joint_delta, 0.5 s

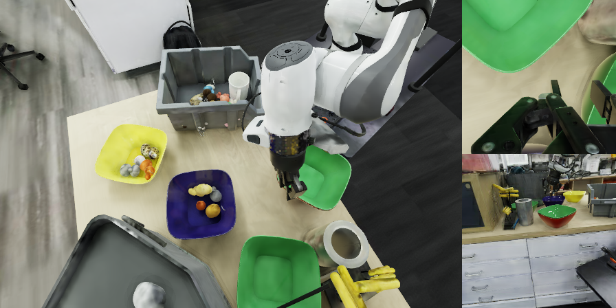R joints 20 11 -7 -115 28 134 21, 602 205 163, 10 35 -93, 44 83 36, 38. Camera 818 226 703, -30 -32 -90, -73 69 0

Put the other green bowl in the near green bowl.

R564574483563435599753499
